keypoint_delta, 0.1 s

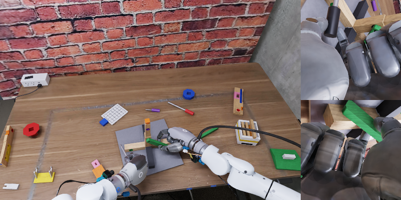R 37 822 443, -66 75 -5, 5 -1 -100, 9, tips -51 -156 226, -50 -172 227, -26 -147 132, -5 -150 127, 11 -158 120. L -81 798 348, -39 51 77, 87 -7 48, 16, tips -69 156 214, -69 180 215, -34 149 119, -14 153 120, 4 157 115. Camera 873, 0 76 65, 100 0 0

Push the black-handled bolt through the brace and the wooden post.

R500500500501499491500500510t500500500i500500500r500500500 L519493484510500501535498521i500500500m500500500l500500500
